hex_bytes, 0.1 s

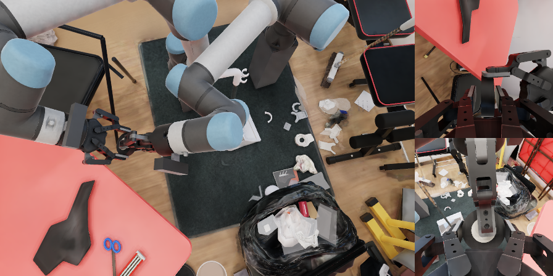R -216 653 128, 70 70 -8, -10 -2 -100, 56. L -200 654 123, -85 52 -1, -52 -85 6, 29. Camera 1583, 0 98 21, 100 0 0

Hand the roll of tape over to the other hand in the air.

80080080080080080097A8017F880980E8097F7CBE
